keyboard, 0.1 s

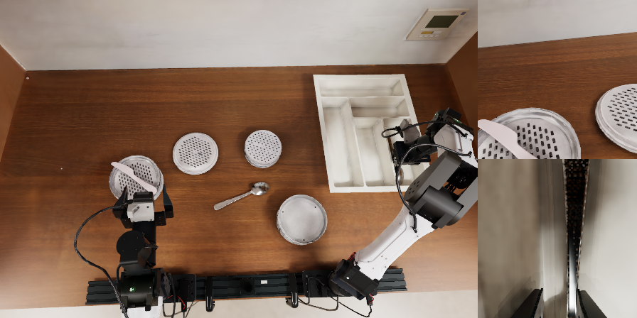R 532 904 349, -9 99 8, 100 8 3, 20. L -231 762 203, -13 19 97, 99 13 11, 93. Camera 931, 2 93 36, 100 -2 0

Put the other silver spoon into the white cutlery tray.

R> a16 r9 s4 q4 x1
